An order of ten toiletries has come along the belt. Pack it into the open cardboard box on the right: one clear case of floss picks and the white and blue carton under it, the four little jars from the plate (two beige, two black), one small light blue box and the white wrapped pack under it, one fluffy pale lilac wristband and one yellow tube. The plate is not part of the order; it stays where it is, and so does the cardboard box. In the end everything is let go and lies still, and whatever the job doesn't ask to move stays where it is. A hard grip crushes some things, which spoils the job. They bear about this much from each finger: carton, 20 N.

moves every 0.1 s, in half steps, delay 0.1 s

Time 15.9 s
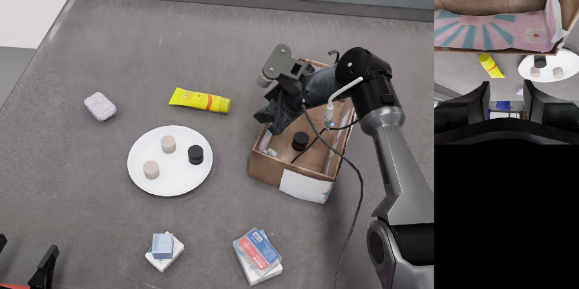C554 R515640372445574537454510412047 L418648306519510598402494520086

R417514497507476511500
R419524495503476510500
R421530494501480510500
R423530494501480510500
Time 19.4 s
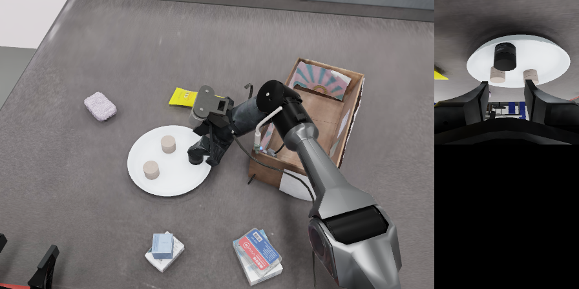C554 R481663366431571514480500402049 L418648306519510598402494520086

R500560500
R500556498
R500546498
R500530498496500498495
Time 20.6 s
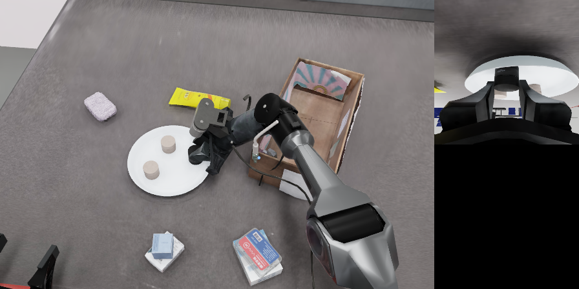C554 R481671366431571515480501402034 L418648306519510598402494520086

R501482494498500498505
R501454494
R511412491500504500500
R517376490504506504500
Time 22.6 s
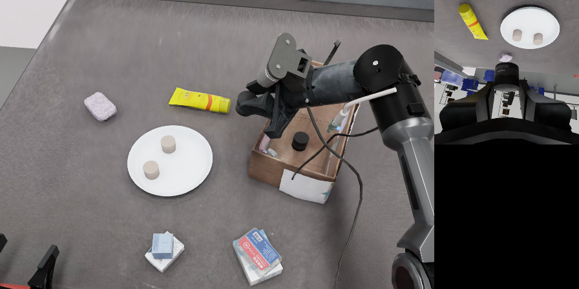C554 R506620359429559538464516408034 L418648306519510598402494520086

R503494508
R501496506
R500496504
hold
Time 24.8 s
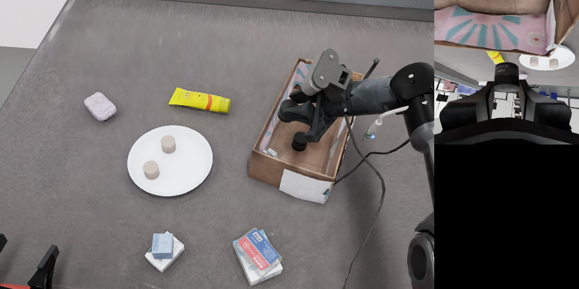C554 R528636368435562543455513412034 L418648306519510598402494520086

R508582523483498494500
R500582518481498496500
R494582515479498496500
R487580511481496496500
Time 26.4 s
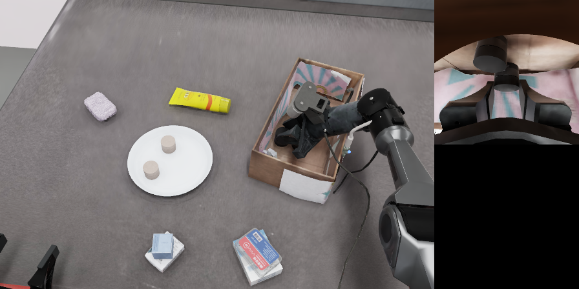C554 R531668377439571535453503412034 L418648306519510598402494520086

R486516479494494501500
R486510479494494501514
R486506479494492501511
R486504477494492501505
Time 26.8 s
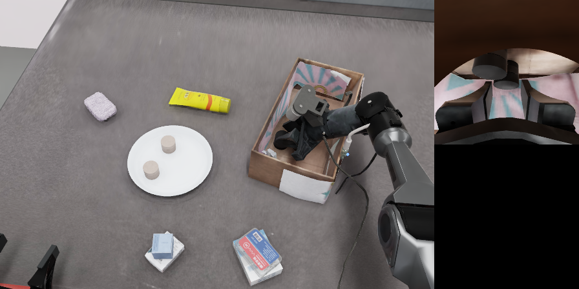C554 R531670378439571535452502412042 L418648306519510598402494520086

R486504477494492501500
R486504477494492501500
R488502481496492500500
R492500485498494500500
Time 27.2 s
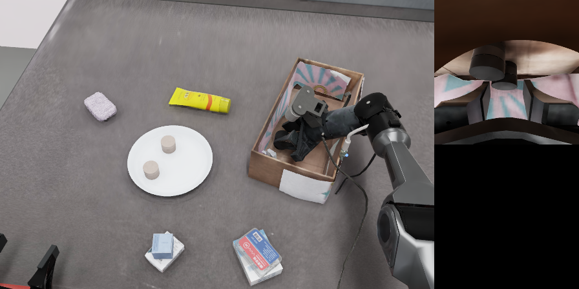C554 R530671377439571534453502412045 L418648306519510598402494520086

R495498488
R497496492
R497494494
R498494496
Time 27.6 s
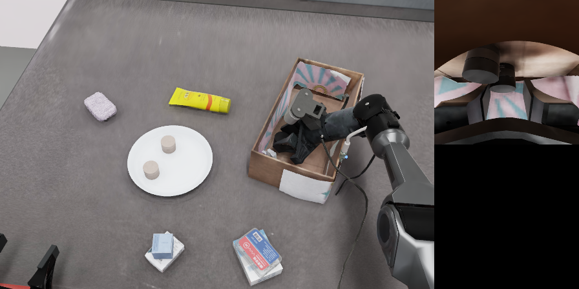C554 R529671375438572532455501411045 L418648306519510598402494520086

R498496498
hold
hold
hold
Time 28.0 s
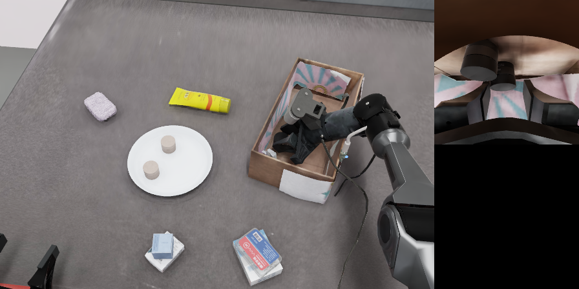C554 R529671375438572532455501411045 L418648306519510598402494520086

hold
R500472500
R500442500
R500400498508498501500
R500372498518498502500
R495358494528498503500
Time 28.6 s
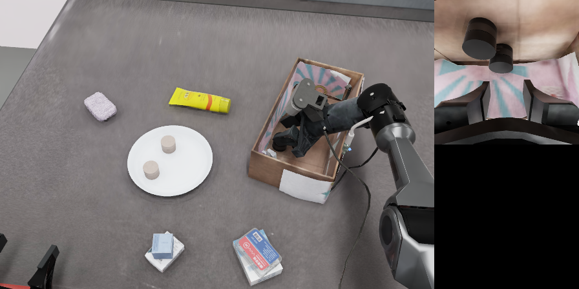C554 R528661375436570532456502410045 L418648306519510598402494520086

R493356493533498505500
R476382486525498505500
R460408480517496506500
R443450476504496504500
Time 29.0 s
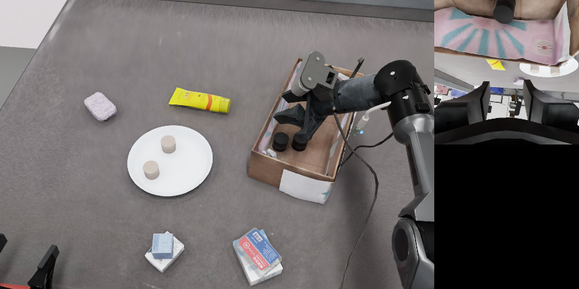C554 R525639372434564539460514410045 L418648306519510598402494520086

R429482475496496502500
R423508478490494501500
R426524482488494499500
R428532487488496497500
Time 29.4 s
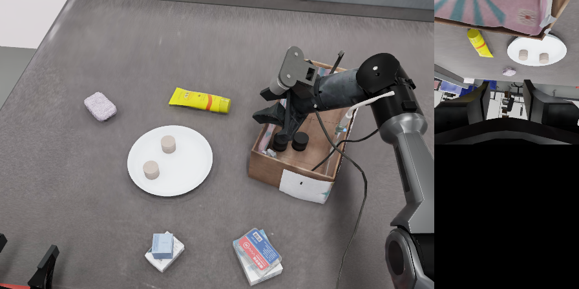C554 R512633365430563534466513407045 L418648306519510598402494520086

R429536491488496497500
R429542495488496497500
R428548502487496495500
R428552506489498495500
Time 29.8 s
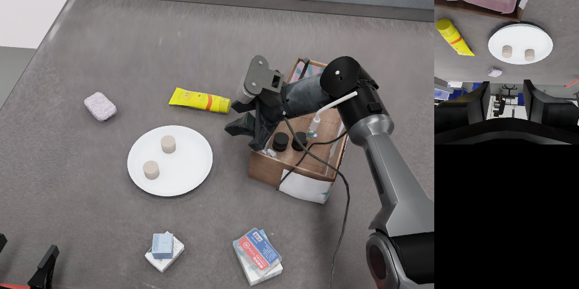C554 R499637360429566525473507404045 L418648306519510598402494520086

R428552508489498495500
R429552510491498495500
R429550512493498495500
R429550512493498495500
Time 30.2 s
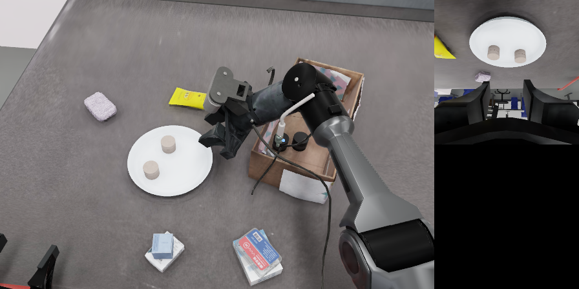C554 R486644358430569517478502403045 L418648306519510598402494520086

R429550510496500496500
R429550510498500498500
R429548510500500498500
R454532519
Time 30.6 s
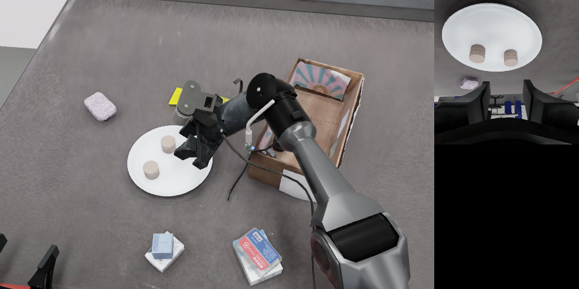C554 R473652355431572510483497402045 L418648306519510598402494520086

R460526520506506501500
R460522522508506501500
R460522524508506501500
R470518523506508501500
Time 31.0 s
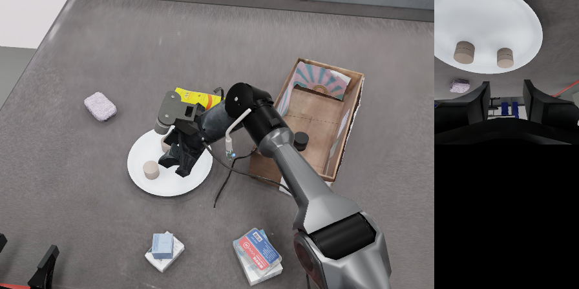C554 R466657354431572508485497401045 L418648306519510598402494520086

R474514521506508501500
R476510523508508501500
R478508524508508501500
R480508524508508501500
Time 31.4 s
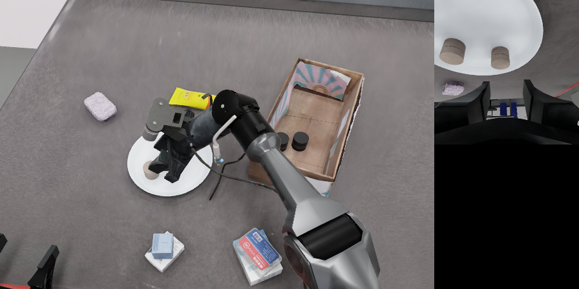C554 R461660353431572507486496401045 L418648306519510598402494520086

R484508524508508501500
R484506524508508501500
R484504524508508503500
R484504524508508503500
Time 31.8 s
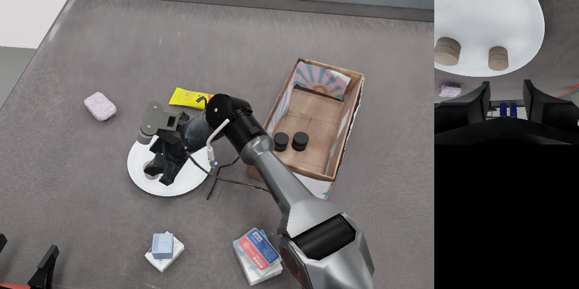C554 R459662352431572507486496401045 L418648306519510598402494520086

R489502525508508501500
R495500525508508501500
R497498526506508501500
R499496526508508501500
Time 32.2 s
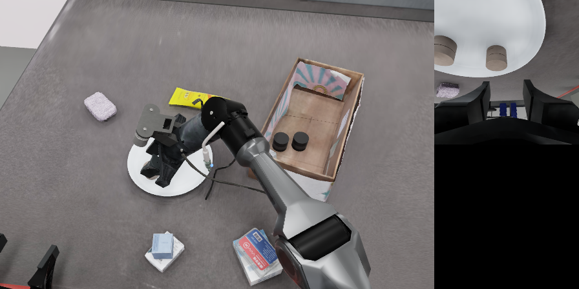C554 R457663352431572507486496401045 L418648306519510598402494520086

R499496524508508501500
R500498522506506501500
R500498520506506501500
R499496514504504502500
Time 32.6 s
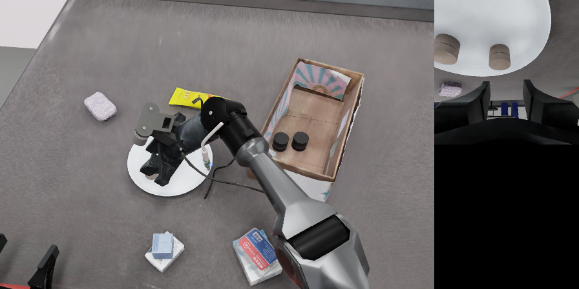C554 R457663354431572509485498401045 L418648306519510598402494520086

R499496510
R501498506
hold
hold
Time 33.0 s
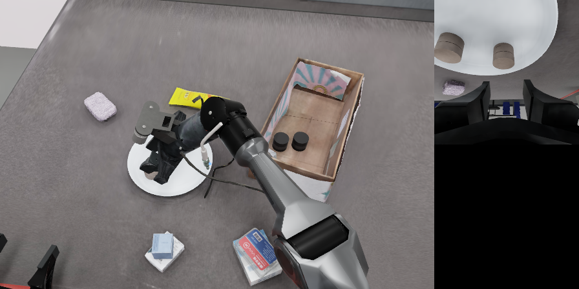C554 R456662355431572511484499401045 L418648306519510598402494520086

hold
R500520502
R500538502
R500552502
R500554498
R500542498
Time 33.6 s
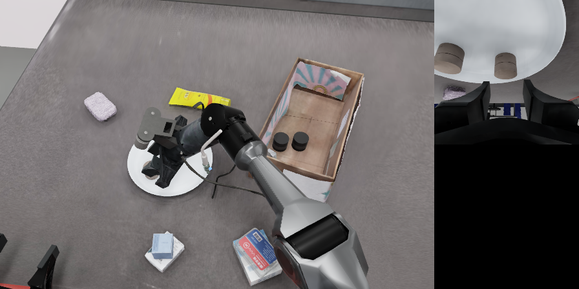C554 R457668356432572512483500401045 L418648306519510598402494520086

R500534498
R500520496498500500495
R499510494498500500495
R499506494498498500491
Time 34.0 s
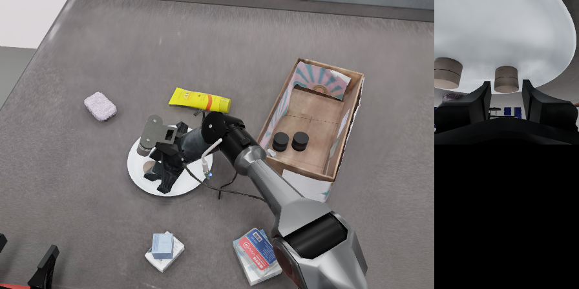C554 R457673356432572513483501402042 L418648306519510598402494520086

R499504492498498500491
R499502492498498500491
R499502492498498500492
R499502492498498500493
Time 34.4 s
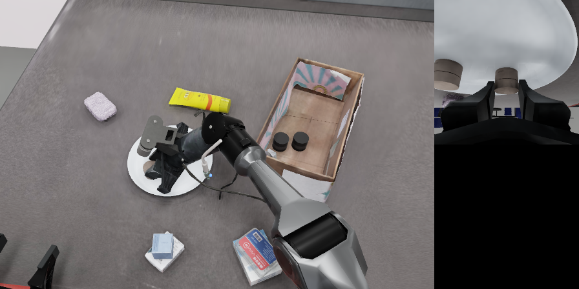C554 R457673356431572513482501402033 L418648306519510598402494520086

R499502494498498500495
R499502494498498498505
R501480494
R501456494
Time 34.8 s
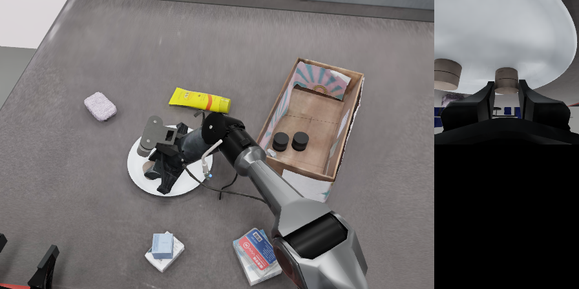C554 R456673356431571512483500402033 L418648306519510598402494520086

R512422499498502500500
R523394506500506502500
R537394512502508502500
R552402521504510500500
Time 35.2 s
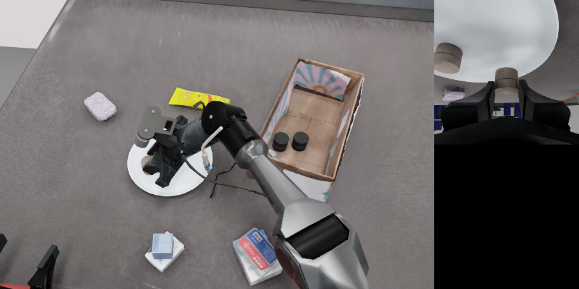C554 R457664355432572511482498402033 L418648306519510598402494520086

R542434520504510500500
R526462513502506500500
R511480509
R505484508
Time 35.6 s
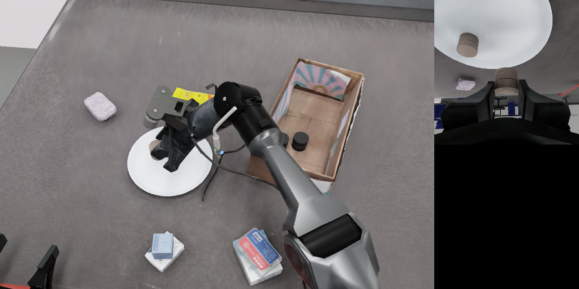C554 R463655357432572513479498402033 L418648306519510598402494520086

R505488510
R505490510
R505496508
R505502506
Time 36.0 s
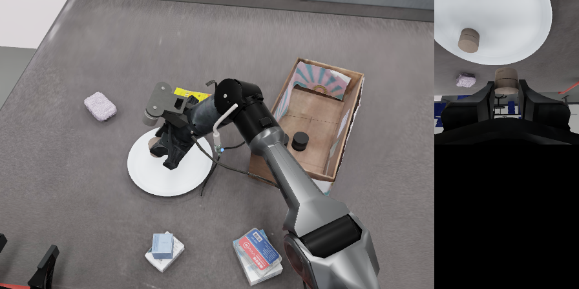C554 R463653357432572514479499402033 L418648306519510598402494520086

R502502504
hold
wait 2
R519482512504502504500
R539466522507504505500
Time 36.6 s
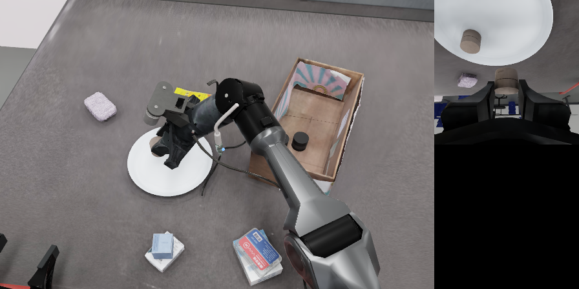C554 R463653358432572514478499402033 L418648306519510598402494520086

R564440533513508507500
R578414536517510510500
R584400533517514512500
R584398533515518512500
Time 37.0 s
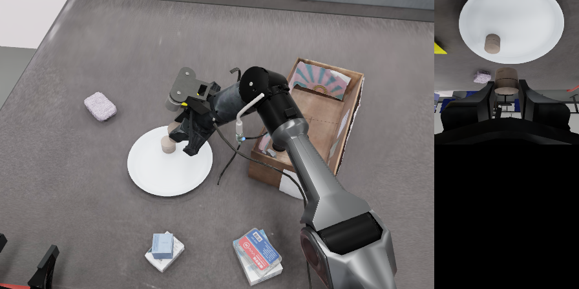C554 R474646364431569522473503404033 L418648306519510598402494520086

R578414530511520509500
R571430529509520507500
R567446527507520507500
R567454529505520506500
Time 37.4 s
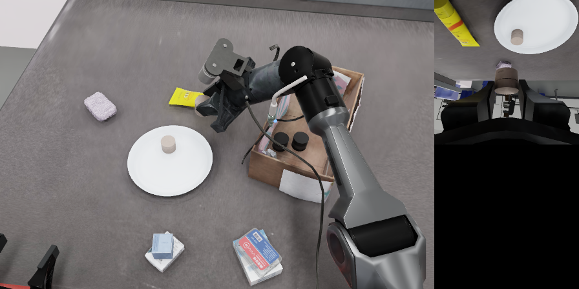C554 R488634370432565534462508408033 L418648306519510598402494520086

R572464533506518503500
R574474536504518504500
R576482536506516503500
R576486538506516503500
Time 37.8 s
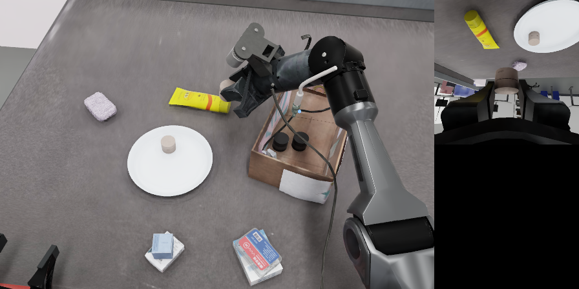C554 R501629376435563542452509413033 L418648306519510598402494520086

R575492540506516503500
R571494543506516503500
R571498545506514503500
R571502547506514503500
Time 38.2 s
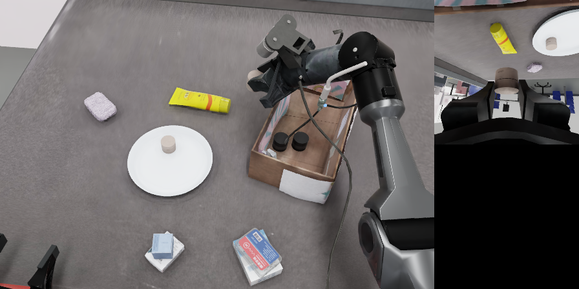C554 R514628382439562549444511418033 L418648306519510598402494520086

R571508547504516504500
R571510545504516504500
R569514545502518504500
R569514545502520504500
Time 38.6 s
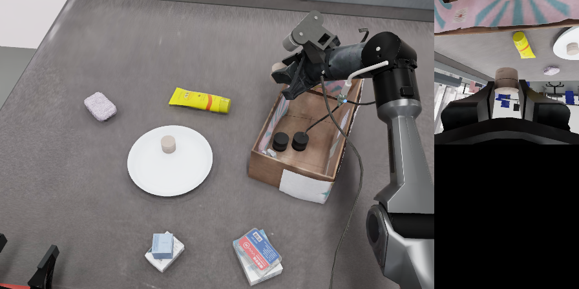C554 R527630390444561556437512424033 L418648306519510598402494520086

R565524543500520504500
R563534542498520502500
R552548537494520501500
R546558531492518501500
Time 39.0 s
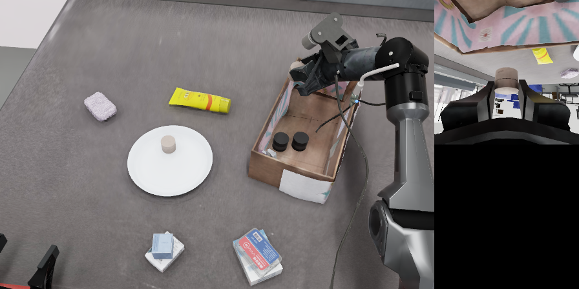C554 R537636396449561561429510431033 L418648306519510598402494520086

R533566525490514499500
R525568524490510499500
R518574520490508499500
R514576515490506499500
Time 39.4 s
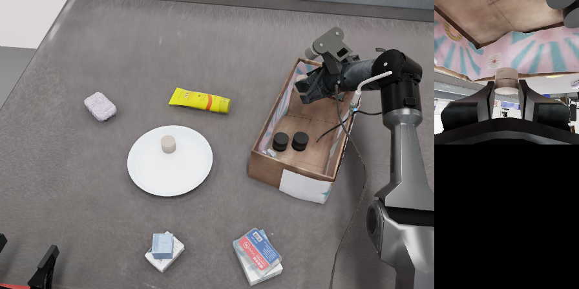C554 R542649399453566559424504435033 L418648306519510598402494520086

R509546509494504499500
R507538511498504498500
R505534510498502498500
R503534510498502498500
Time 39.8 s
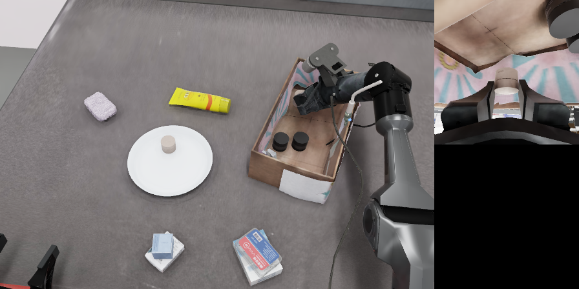C554 R543660399454570554423500436033 L418648306519510598402494520086

R503526508
R503518508
R501510508
R499508508
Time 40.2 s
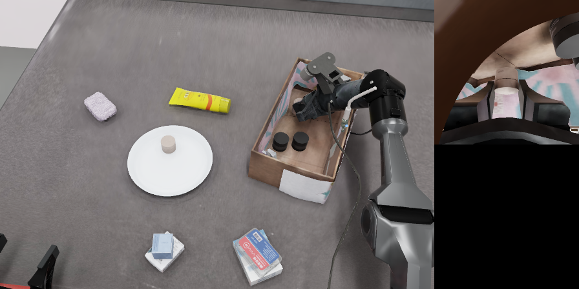C554 R544668399455573552423497437033 L418648306519510598402494520086

R497496506506500499500
R497488506508500499500
R495484507508500499500
R495488507508498499500
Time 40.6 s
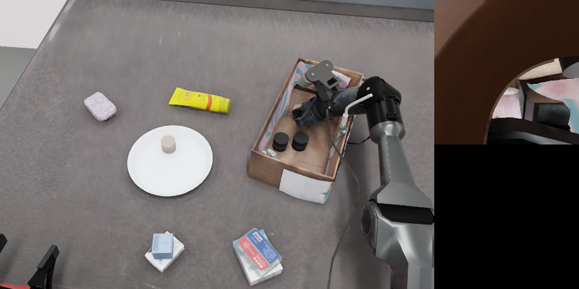C554 R545672400456573552422497437033 L418648306519510598402494520086

R494490505506498499500
R494490503506498499514
R494488503504500500511
R494488503504500500505
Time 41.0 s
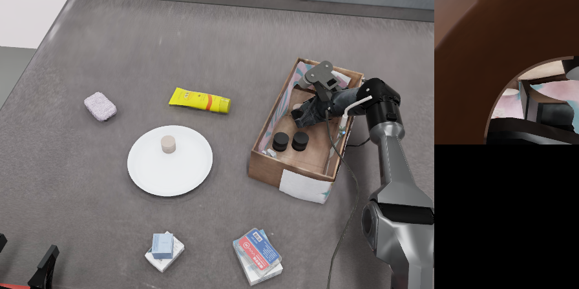C554 R545673400456573552423498437041 L418648306519510598402494520086

R494480503
R494480503
R494482503
R494484503
